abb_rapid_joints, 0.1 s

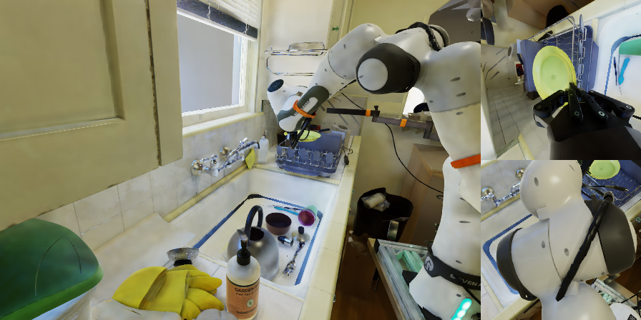R joints -6 30 -46 -101 -28 136 -10, 408 -594 366, -29 -62 -73, 19 71 -68, 5. Camera 416 559 636, 21 -92 -33, -97 -24 3
MoveAbsJ [-6.1,29.7,-46.1,-101.1,-27.8,135.9,-10.3], vmax, fine, tool0;
g_MoveTo 4.8;

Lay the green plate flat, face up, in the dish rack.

MoveAbsJ [-15.4,34.4,-41.4,-94.0,-20.9,137.9,-18.0], vmax, fine, tool0;
g_MoveTo 0.0;
